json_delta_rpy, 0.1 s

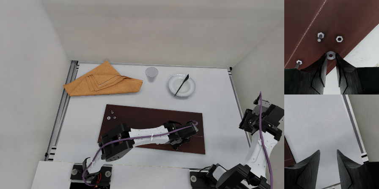R 246 -460 165, 59 -20 -78, -32 -95 0, 31. L 174 -127 39, 24 -33 -91, -81 -59 0, 19. Camera -102 37 995, 51 3 -86, 5 -100 0

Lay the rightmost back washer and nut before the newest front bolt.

{"right": {"grip": 0.34}, "left": {"grip": 0.06}}
